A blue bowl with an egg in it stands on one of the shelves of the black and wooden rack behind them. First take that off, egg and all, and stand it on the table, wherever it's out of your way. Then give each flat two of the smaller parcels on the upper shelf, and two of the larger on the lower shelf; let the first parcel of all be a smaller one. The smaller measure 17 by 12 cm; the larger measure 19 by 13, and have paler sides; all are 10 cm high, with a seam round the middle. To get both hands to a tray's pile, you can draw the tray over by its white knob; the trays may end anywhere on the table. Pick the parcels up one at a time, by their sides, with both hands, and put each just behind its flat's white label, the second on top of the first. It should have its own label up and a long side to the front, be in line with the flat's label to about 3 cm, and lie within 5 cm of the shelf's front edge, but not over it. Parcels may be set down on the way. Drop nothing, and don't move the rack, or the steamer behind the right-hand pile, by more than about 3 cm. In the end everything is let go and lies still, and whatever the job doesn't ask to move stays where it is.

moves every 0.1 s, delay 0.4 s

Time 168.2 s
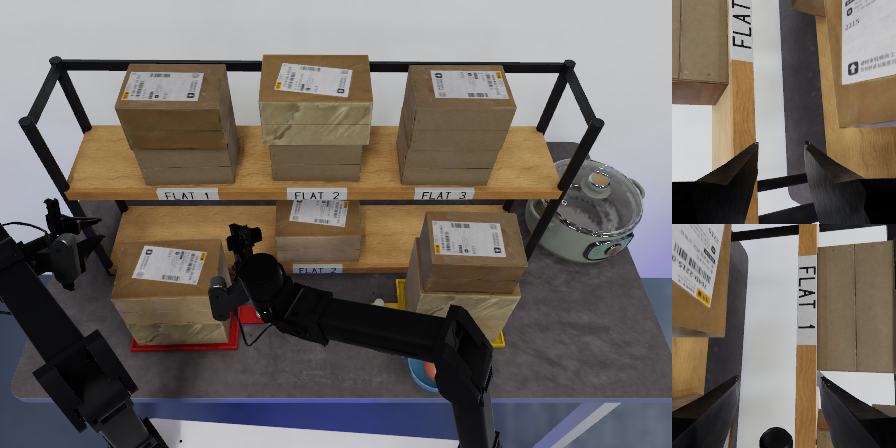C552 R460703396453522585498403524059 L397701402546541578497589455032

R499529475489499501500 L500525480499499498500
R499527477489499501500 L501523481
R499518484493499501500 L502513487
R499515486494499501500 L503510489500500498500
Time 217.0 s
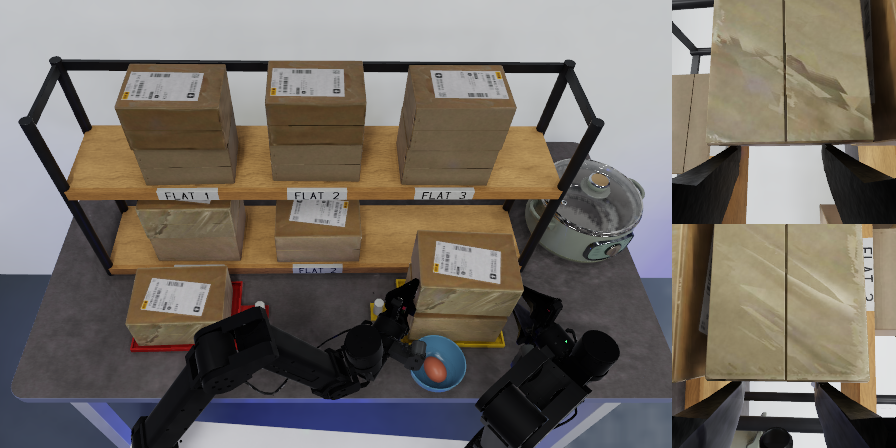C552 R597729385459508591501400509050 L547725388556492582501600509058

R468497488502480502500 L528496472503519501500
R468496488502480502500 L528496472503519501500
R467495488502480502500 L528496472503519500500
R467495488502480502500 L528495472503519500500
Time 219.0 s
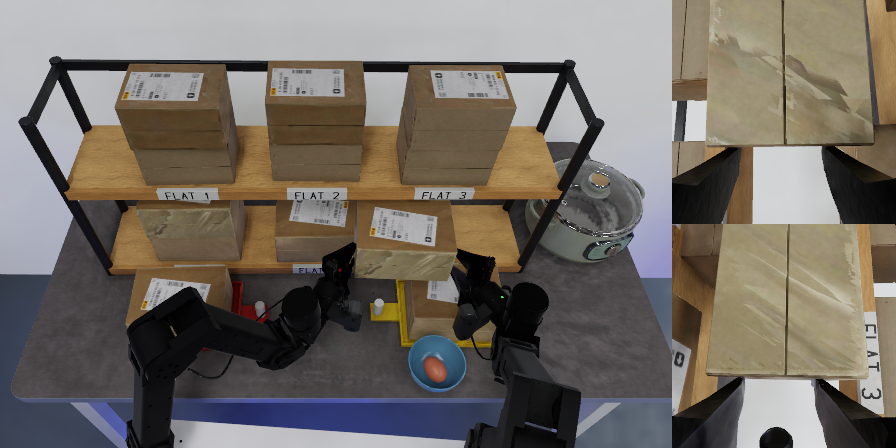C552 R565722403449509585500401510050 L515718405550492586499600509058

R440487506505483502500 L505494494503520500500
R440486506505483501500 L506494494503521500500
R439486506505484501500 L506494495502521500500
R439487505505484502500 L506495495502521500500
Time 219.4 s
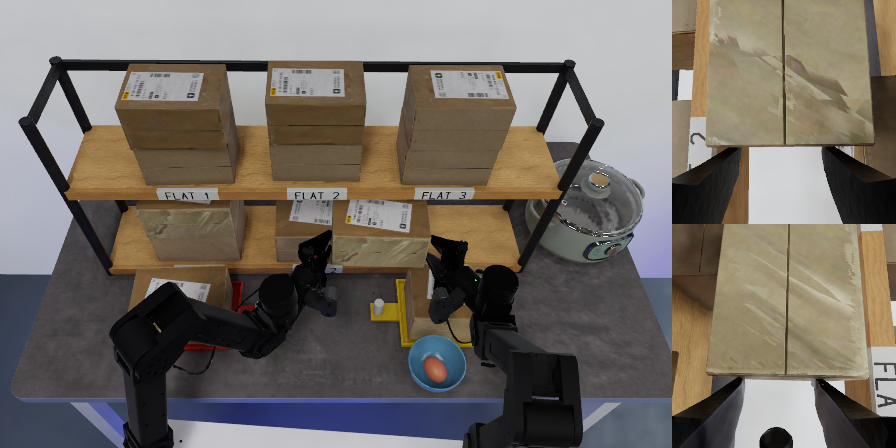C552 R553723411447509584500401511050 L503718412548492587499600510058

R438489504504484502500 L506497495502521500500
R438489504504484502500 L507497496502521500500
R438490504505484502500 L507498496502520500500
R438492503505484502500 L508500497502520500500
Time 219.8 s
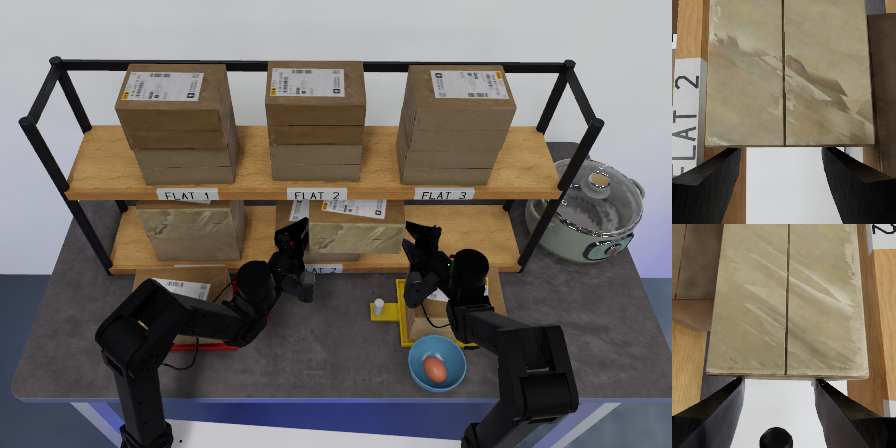C552 R541722419446509584500401510050 L491718420546491588499599510058

R441492501505484503500 L512501496502521500500
R444491499505484503500 L515500494503521500500
R453494492505484503500 L525502488503521500500
R462498486505484503500 L533506482503521500500
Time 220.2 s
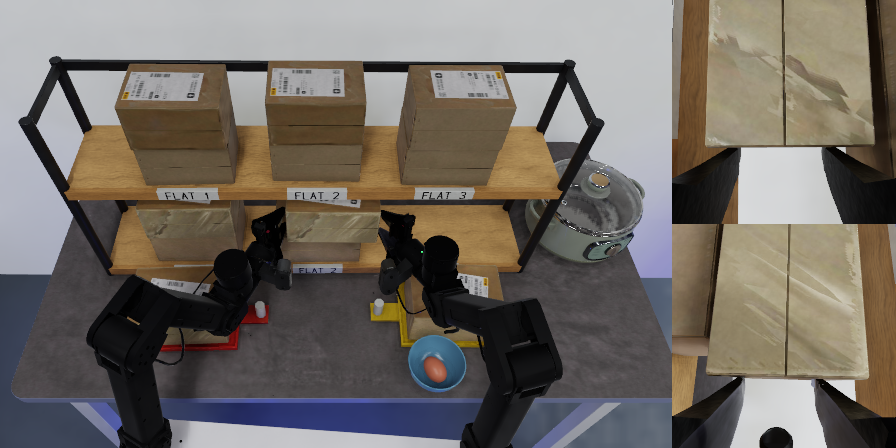C552 R529724427445509583499401511050 L479719427544492589499600510058

R470498486505486502500 L534506481502519500500
R474500487503488502500 L530506483501517501500
R482500492501493501500 L523506488499513501500
R487500495501496500500 L517506491498509501500
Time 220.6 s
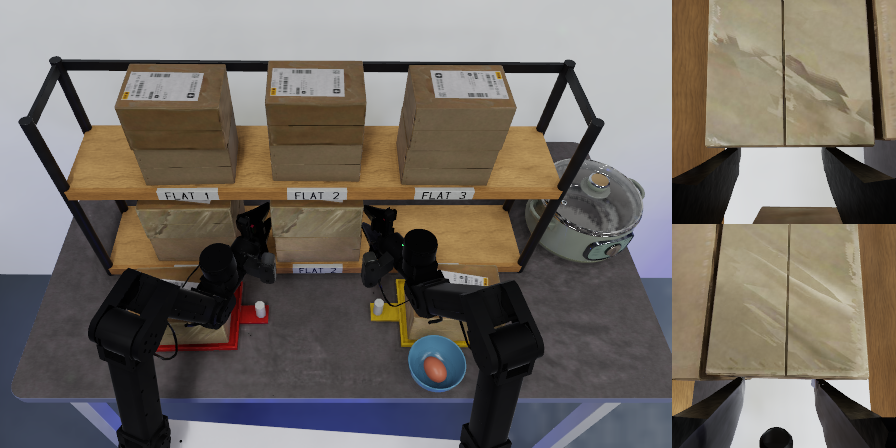C552 R522726432445509583500401510050 L472722432544492590499600510058

R492501498500499500500 L512506494498506501500
R495501498500499500500 L508506495498505501500
R498501498500499500500 L504505495498504501500
R500501499 L502505496498504500500
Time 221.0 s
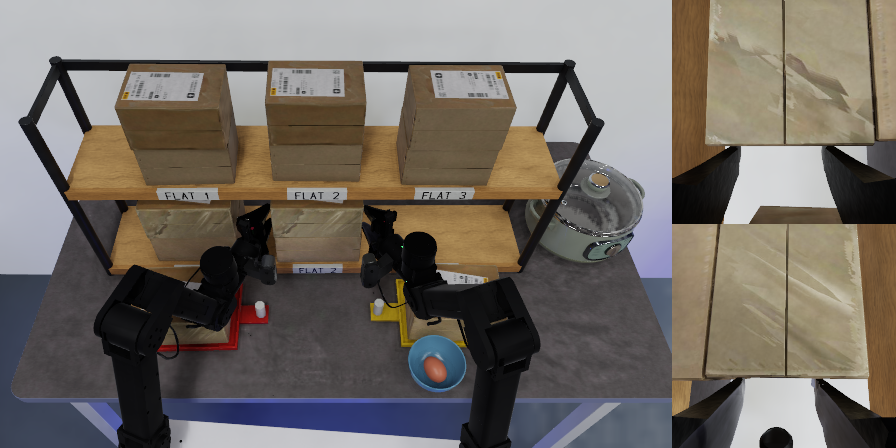C552 R522727433447507584500400508050 L472723432544489589500599512058

R502500500500500500500 L500505497498503500500
R504500501 L498504499498501500500
R507499502501502500500 L495503500
R507499503 L493502501498499500500
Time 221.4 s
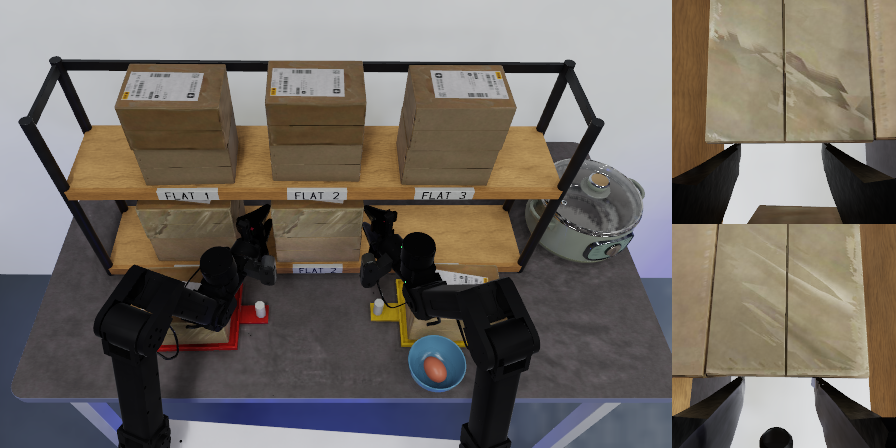C552 R523727433448507585500400508050 L472723432544490589500599511058

R506497502 L494503500
R503496502 L497503500
R500496501 L499503499
R500496501 L499502500
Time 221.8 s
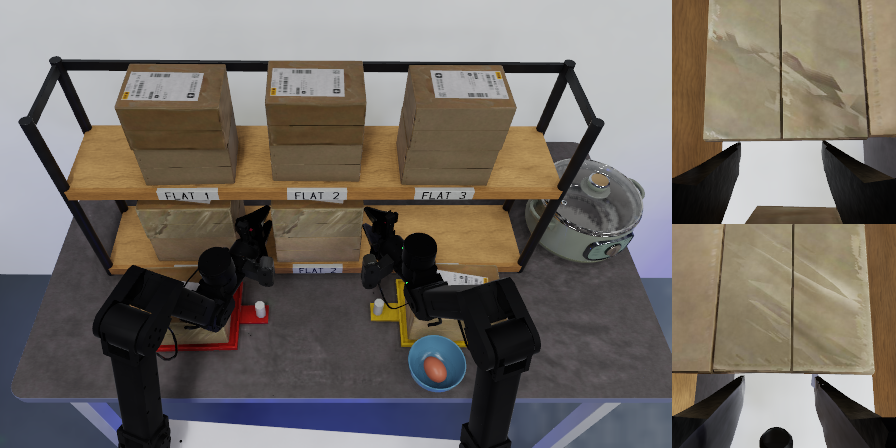C552 R524728433448508585499400509050 L471724431545490589500599511058

R500496501 L499502500
R501496501 L499502500
R500497501
hold
hold
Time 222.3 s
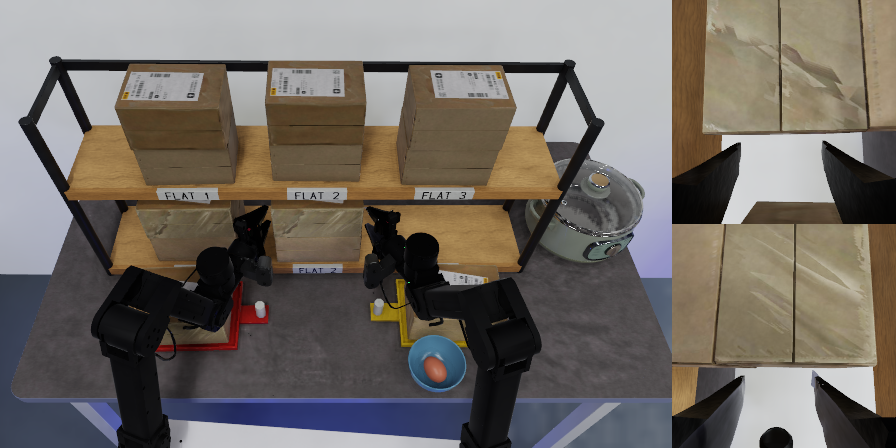C552 R525728433449508585499400509050 L470724431544491589499599510058

hold
hold
R508496496498501499500 L498502492499499500500
R515492491496501499500 L497504485497499500500
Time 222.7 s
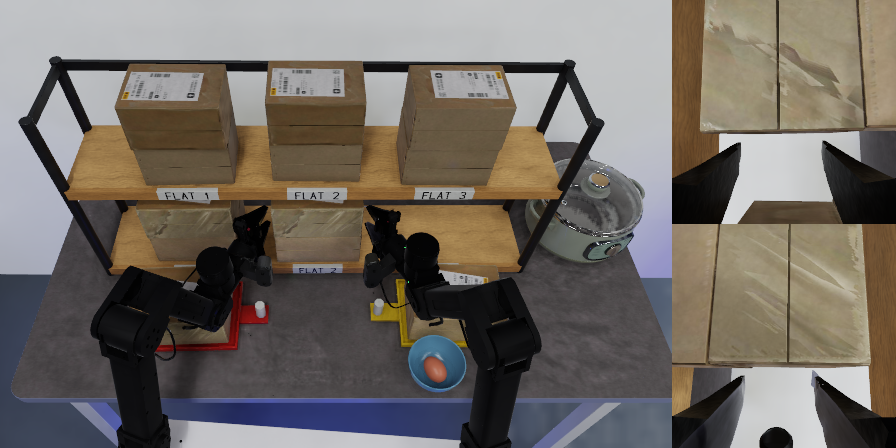C552 R525727433449507586500400508050 L470724431544492589500600509058

R523490486494500498500 L499505479496498499500
R525492483492499497500 L503507476495498499500
R528497481492498496500 L509508477495499499500
R529501481492498496500 L513508480495499499500
R531505481492498496500 L518508483495500499500
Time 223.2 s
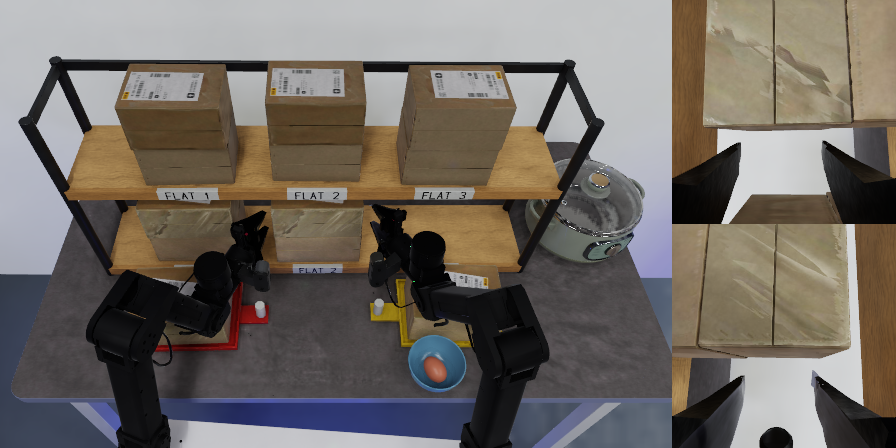C552 R529724431450509586499400509050 L469725427544494590500600507058

R530505482493498496500 L519508484495500499500
R530507482494498497500 L521509485495501499493
R529508481494498497500 L523509485496501500493
R529508480494498497500 L523509486496501500493
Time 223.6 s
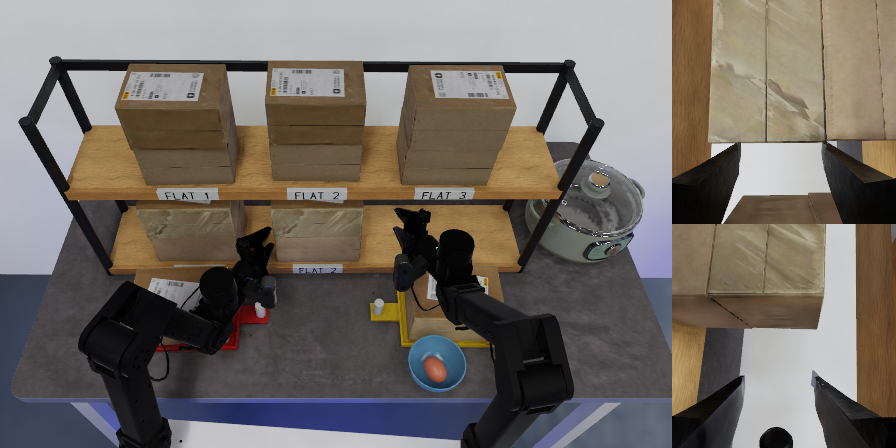C552 R541721425450517585495402517050 L474728419544499590501600500058

R529507480494498497500 L523509486495501500500
R529508480494498498500 L524508487495501499494
R528509480494498498500 L525508487496501499500
R528509479495498499500 L524508486496501500494
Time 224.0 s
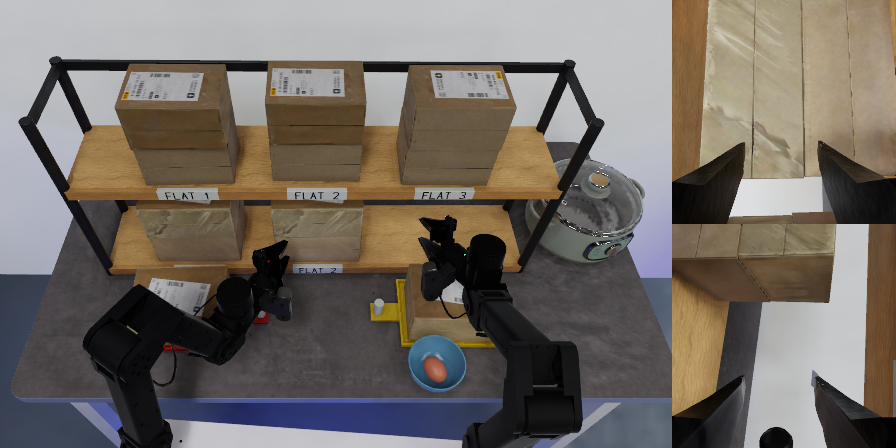C552 R554722419451524584491403523050 L482732413546504589501600494051

R527508478495499499500 L524507486496501500500
R527509478495499499500 L525507486496501499494
R526509478495499499500 L525508486496501499500
R526510477496500500500 L524508485496501500494
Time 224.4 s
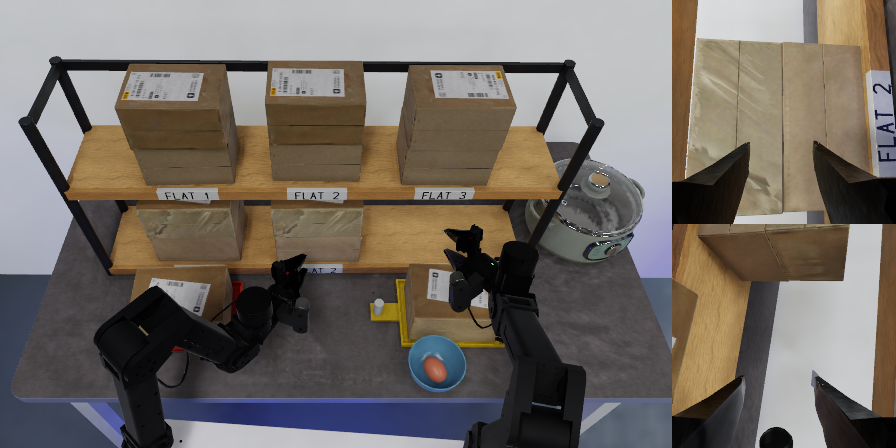C552 R566724413452531582488405528050 L492735407548510587501599488044

R525509477497500500500 L524507485496501500500
R525510477497500501500 L525508484496501500494
R524511477497500502500 L525508484496501499500
R523512476497500502500 L525508483496501499495
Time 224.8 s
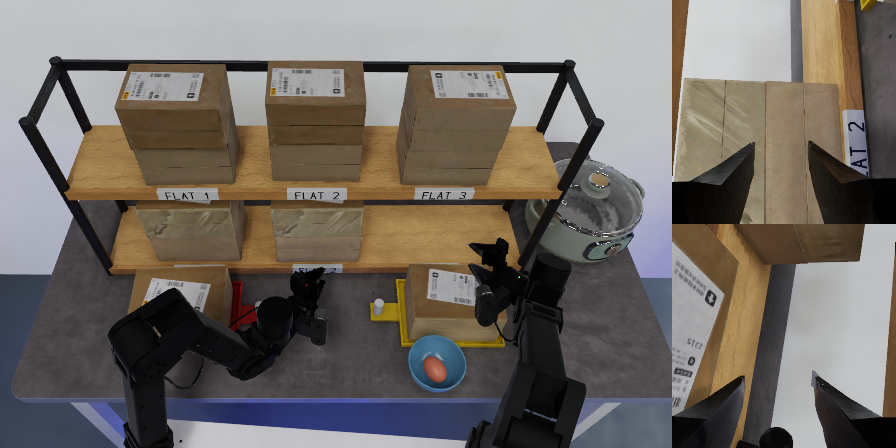C552 R579727406455536582486407533050 L502738402551515585501598483037

R522512476498501502500 L525508483496501499500
R519515476499501502500 L526508483497501500500
R517518476499501503500 L526508482497501500500
R513522475498501504500 L525508482497501500500
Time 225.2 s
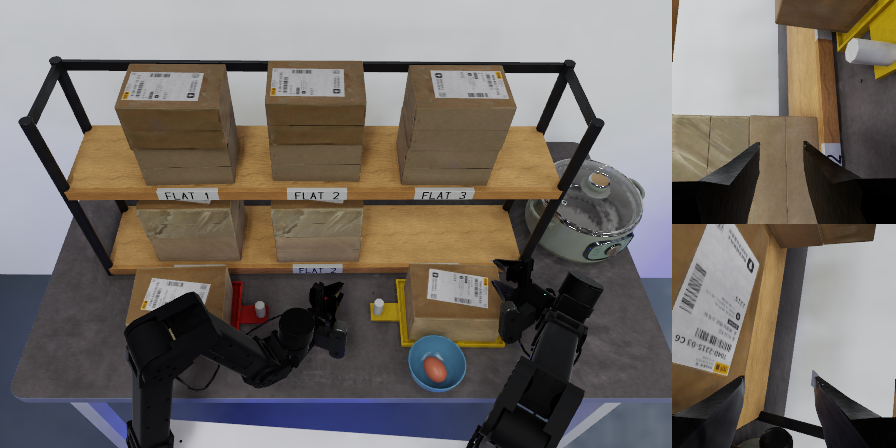C552 R590730398458538582487408536050 L512742395553519583500597477030

R510523475498501505500 L525508482496500499500
R505525475499500505500 L525508481496500499500
R502524476499500505500 L523508482497501499500
R498515484500500504500 L515506489
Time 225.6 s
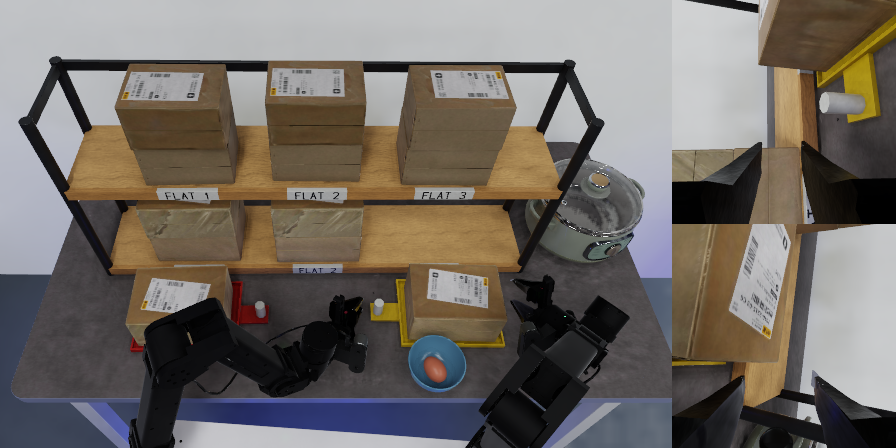C552 R600736390460539583490408539050 L522745389555523580499596473028

R497512487500500503500 L512504491499500500500
R497512488500500504500 L512503491499499500500
R497513487499501504500 L513503490498500500500
R496509489500501504500 L510504492
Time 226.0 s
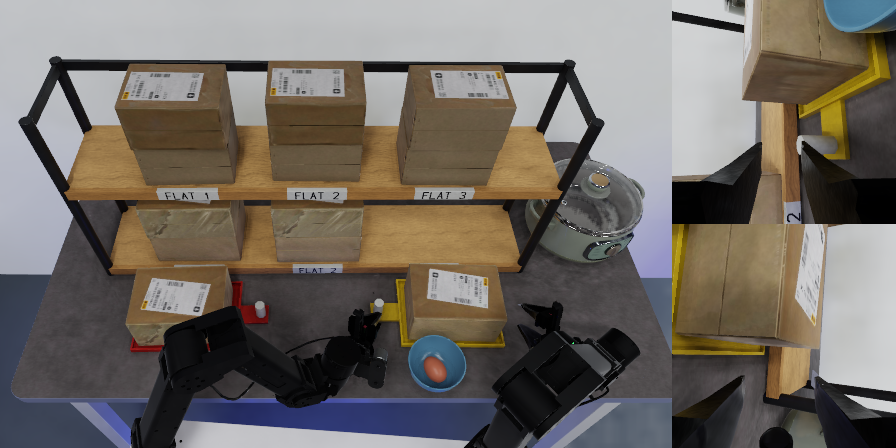C552 R604746382461540583495409541050 L531749382556526578499595469028

R496505493501500504500 L507502496
R496504494500500504500 L506502496
R496504494500500504500 L506501496
R496504494500500504500 L507501495499500499500
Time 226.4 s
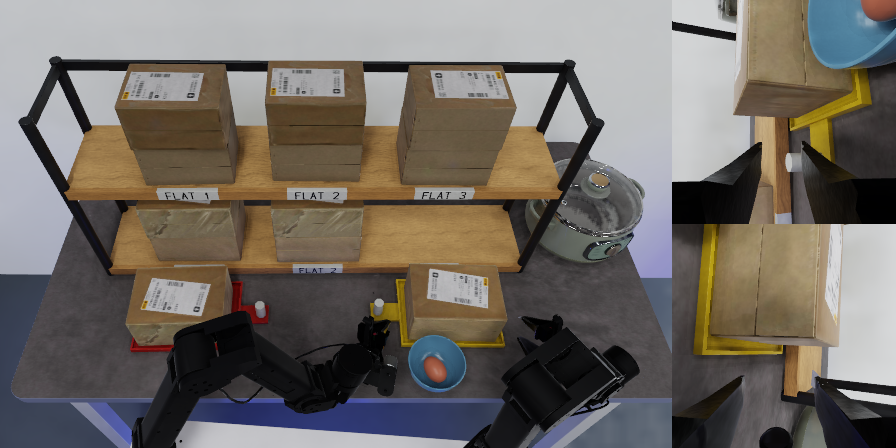C552 R605751378462540583496409542050 L535750379557528578499594467028

R495504494500501504500 L507501495
R495504494500501504500 L506501496
R496503494500501503500 L505501496
R497500496 L503500498
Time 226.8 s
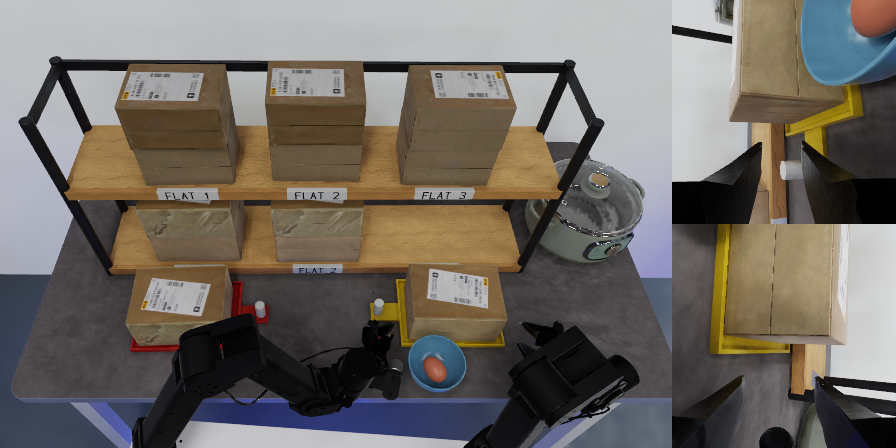C552 R605754376462540583498409542050 L537751377556528578499594466028

R496499498500500503500 L502499499
R495498499500500503500
R495498499500500503500
R496498499500500504500
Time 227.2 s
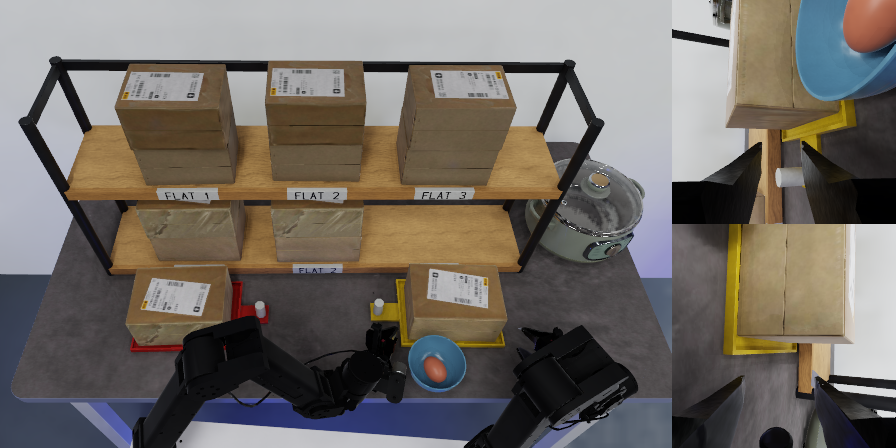C552 R605756374462540584499410543050 L539752376557529577499594466028

R496499499500500504500
R496498499
R498499500
hold
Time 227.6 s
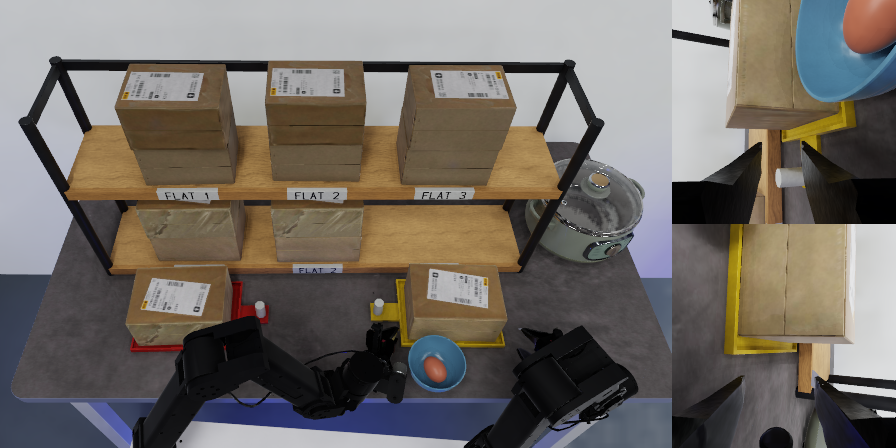C552 R605756374462540584499410543050 L539752376557529577499594466028

hold
hold
hold
R498500505 L503500505
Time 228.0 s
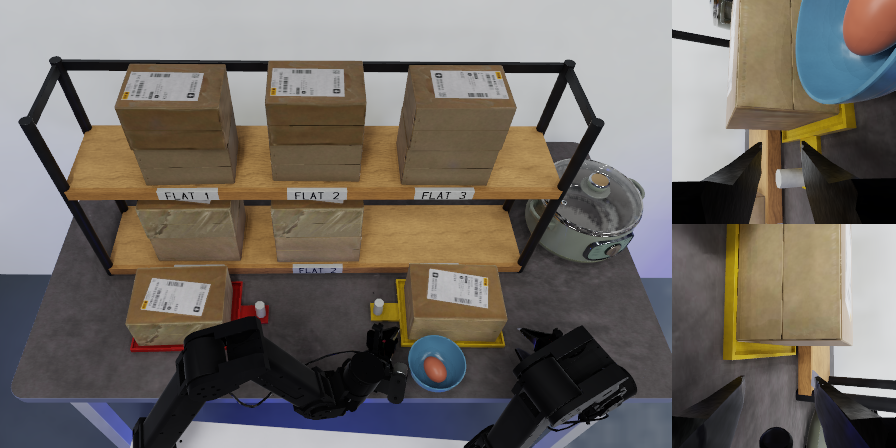C552 R604755374461539584501410543050 L539752376557529577499594466028

R496499510 L505500510
R494499519 L508500519
R493499525500500499500 L511500524
R496500526 L512501524
R497499525 L511502521
R492498515500500501500 L515501508499504501500
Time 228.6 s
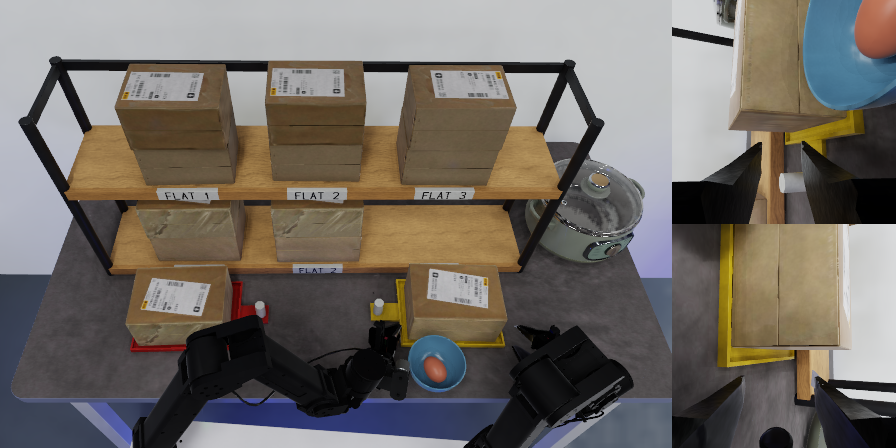C552 R602755376460538584502409542050 L541751378556528578501594466028

R486496506501499503500 L520500496499507499500
R482494499502496506500 L523498485499511498500
R478492497504493510500 L526495479498515496500
R474489496505490512500 L530493474498519495500
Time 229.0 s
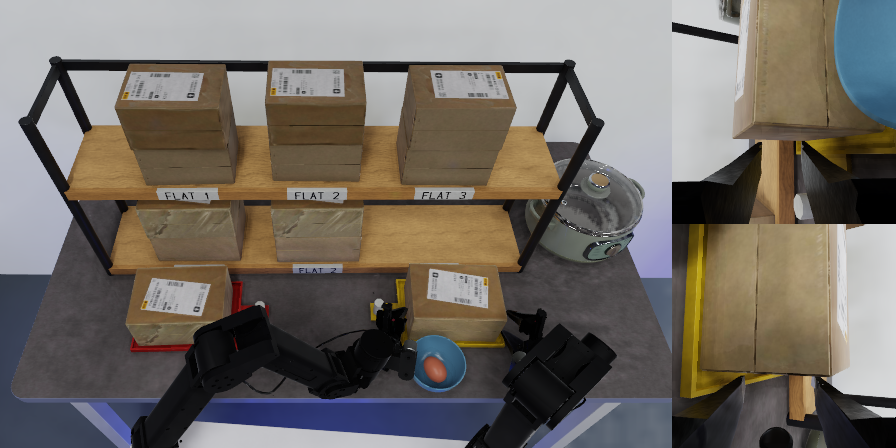C552 R598755385459538583501409542050 L545750387556527578502594466028

R473488496505490512500 L530493473498520495500
R474484496506490512500 L530488474498519494500
R474480496506489512500 L530483474498519493500
R474474497506489512500 L529476474498519493500
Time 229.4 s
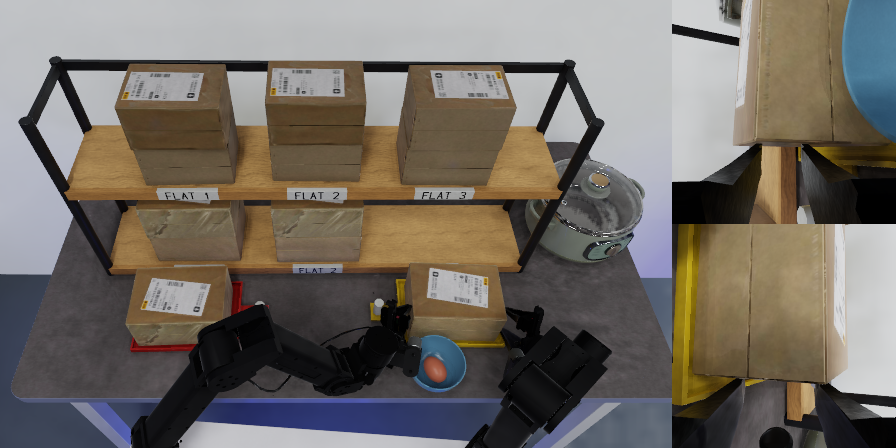C552 R597754385460538584502409542050 L547750388556527578502594466028

R474469497507490512500 L529471474498518493500
R474474497507490512500 L529476474498518493500
R474482497507490513500 L529483474498518493500
R474486496506489513500 L529487473498518493500
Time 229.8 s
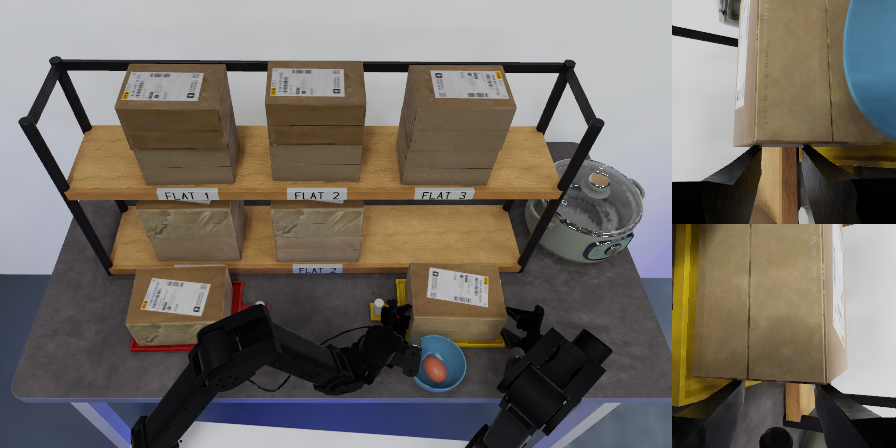C552 R597753385460538583502410543050 L547749388556527578501594466028

R474485497507489512500 L529487473498518493500
R474484497507489512500 L530487473498518493500
R474484497507489512500 L529487473498518493500
R474484497507489512500 L529487473498518493500
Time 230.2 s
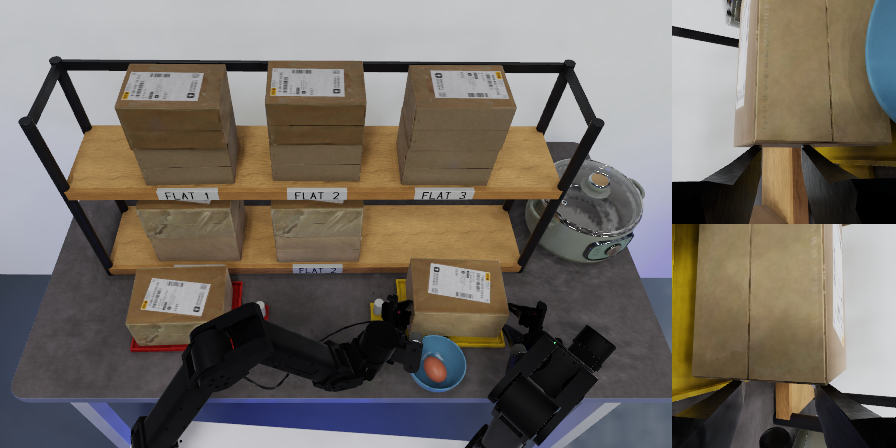C552 R597750385460538584502409542050 L547746388556527578501594466028

R474484497507489512500 L529487473498518493500
R474484497507489512500 L529487473498518493500
R474479504507488511500 L530481480498517493500
R473473512507486511500 L530476487498516493500
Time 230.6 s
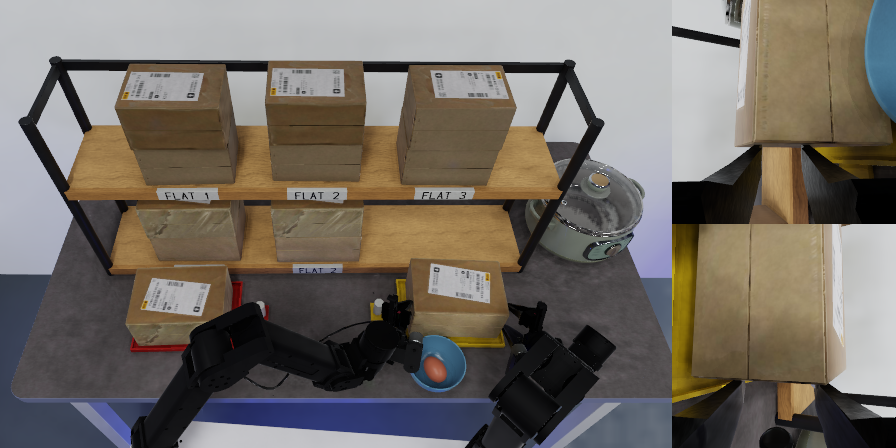C552 R597750385460538583503410543050 L547746388556527578501594466028

R472468521507485512500 L530471496499515493500
R471468524506484512500 L530470501499514494500
R469473527505484512500 L530474504499514495500
R468479529504483512500 L531479505498514495500
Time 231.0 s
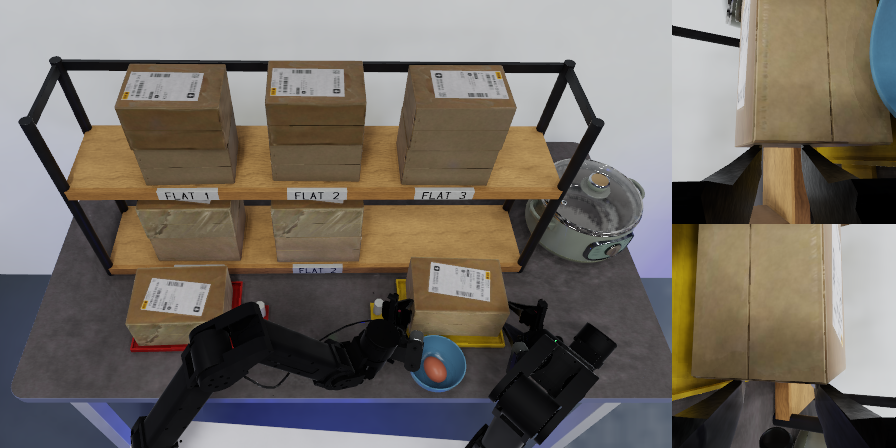C552 R597748387459538583502410543050 L547744389556527578501594466028

R467484530504483511500 L531485506498514495500
R467485530504483510500 L532487506499514495500
R465486530504484509500 L532489507499515494500
R463487530504484509500 L532489509499516494500
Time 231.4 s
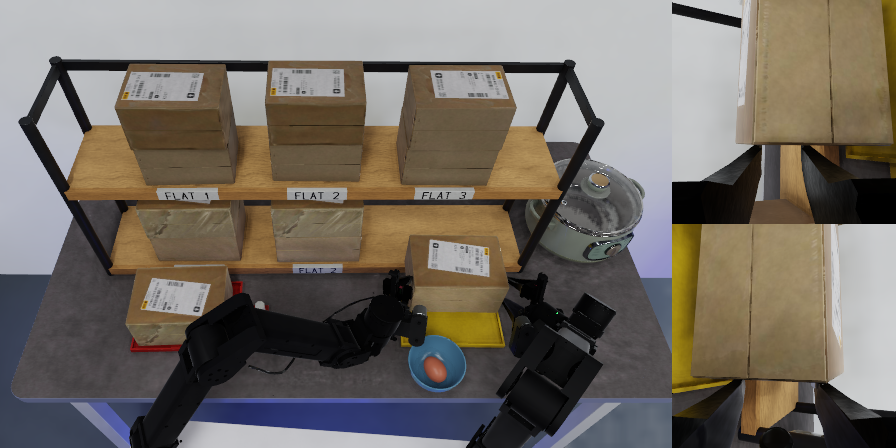C552 R597742398455536581501409541050 L546738400551527582503594467028

R461488530504485508500 L532490510499517494500
R460488530504485508500 L532490509499517494500
R459491529504485507500 L533492508499518494500
R458494529504485507500 L534494508499518494500
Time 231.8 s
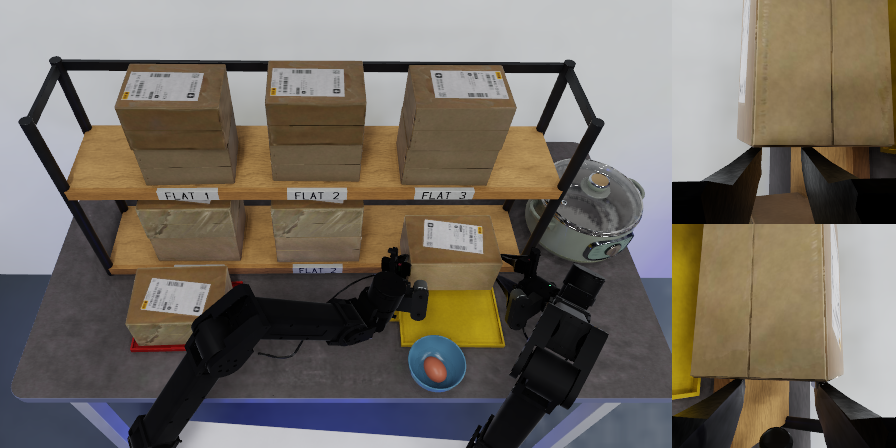C552 R595741412451537579500409542050 L545737413544528585504594467028

R458496525504485507500 L535497503500518494500
R458497521504485506500 L535497499500518494500
R461500510504485506500 L539500488500520493500
R464503500504485506500 L541502479499521493500
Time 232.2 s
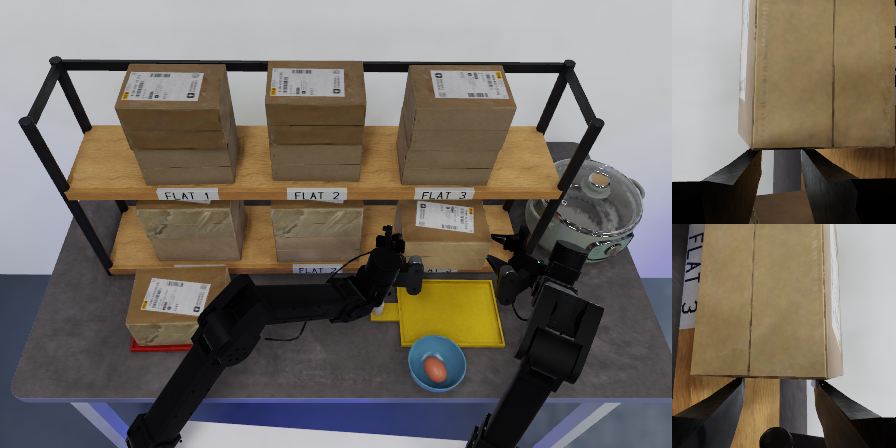C552 R593742426451537579500409543050 L542738427539529587504594467028

R470502497504487505500 L538502476499519494500
R473500498503489504500 L534500478499517495500
R481501500502493502500 L526501483499513497500
R487501501501496501500 L519503487499509498500
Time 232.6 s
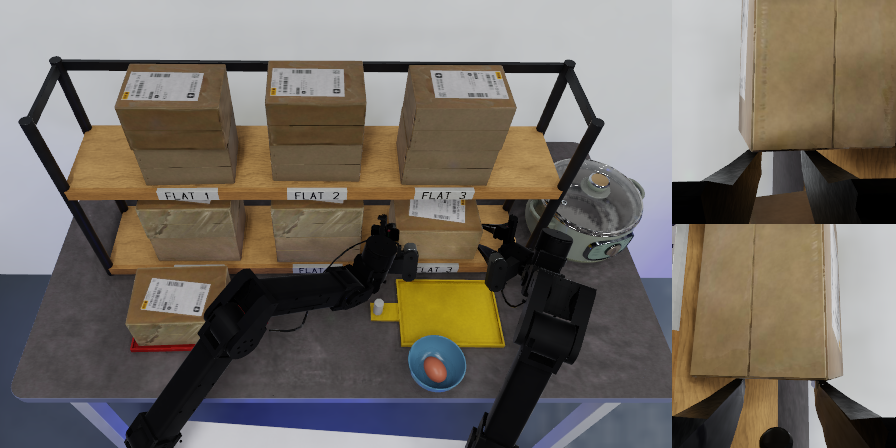C552 R590746434451537579501410543050 L540742435537529588503594467028

R491502502500498500500 L514503489499507499500
R491501502 L514503490499506499500
R495501502500498500500 L510502491500505499500
R498501502500499499500 L506502492500504500500
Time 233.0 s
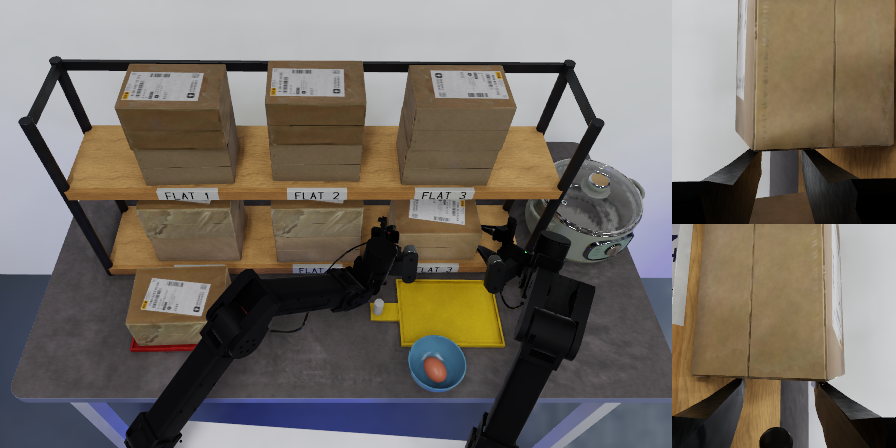C552 R591748435452536580500409541050 L540743435537530588503594467028

R501501502 L503503493499504500500
R503502502501500499500 L501503495499503501500
R505501503501501498500 L499502497
R507500503 L497502499500501501500
